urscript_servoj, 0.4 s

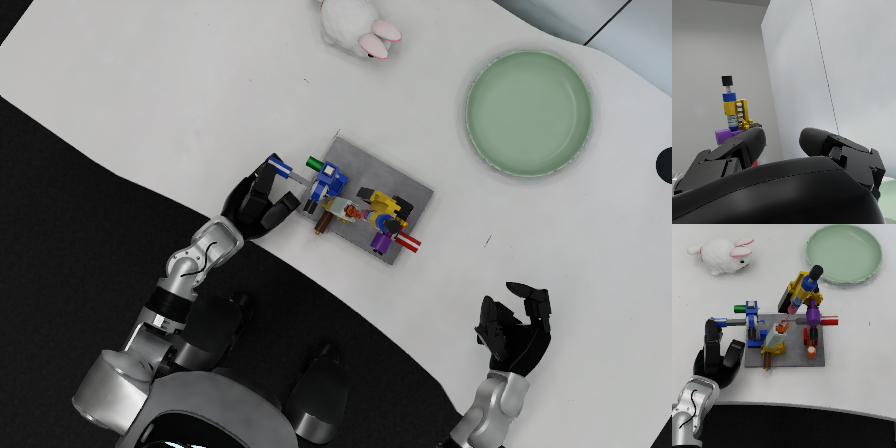R joints -9 -37 -8 13 57 20 6, 349 -224 171, 47 78 41, 88 -44 -17, 28, tips -10 56 134, -11 93 132, -47 33 64. L joints -2 2 6 0 -85 22 25, 352 137 137, 72 -16 67, 69 6 -72, 15, tips 4 70 123, 6 93 129, 44 39 55. Camera 242 -26 1392, 6 4 -100, 50 -87 0
servoj([-0.1539, -0.6397, -0.1342, 0.2278, 0.9954, 0.3492, 0.1123]) # right
rq_move(179) # right
set_thumb([-0.010, 0.056, 0.134]) # right
set_index([-0.011, 0.093, 0.132]) # right
set_middle([-0.047, 0.033, 0.064]) # right
servoj([-0.0394, 0.0336, 0.1107, 0.0052, -1.4897, 0.3850, 0.4380]) # left
rq_move(216) # left
set_thumb([0.004, 0.070, 0.123]) # left
set_index([0.006, 0.093, 0.129]) # left
set_middle([0.044, 0.039, 0.055]) # left

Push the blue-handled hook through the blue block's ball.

rq_move(160) # right
servoj([-0.0390, 0.0192, 0.0980, -0.0030, -1.4768, 0.3734, 0.4473]) # left
rq_move(255) # left
